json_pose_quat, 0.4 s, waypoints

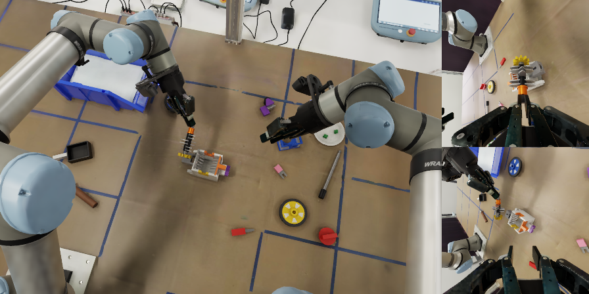R 535 -193 250, -28 61 -74, 31 -67 -67, 38. L 568 42 164, -56 -50 -66, 25 66 -71, 9. Camera 256 -122 972, 30 7 -95, 22 -98 0
{"right": {"position": [0.535, -0.193, 0.250], "rotation": [0.351, -0.911, -0.201, 0.076], "gripper": 0.038}, "left": {"position": [0.568, 0.042, 0.164], "rotation": [0.228, -0.231, -0.881, 0.345], "gripper": 0.009}}

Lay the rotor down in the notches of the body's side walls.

{"left": {"position": [0.537, -0.022, 0.154], "rotation": [0.365, -0.133, -0.884, 0.258], "gripper": 0.000}}
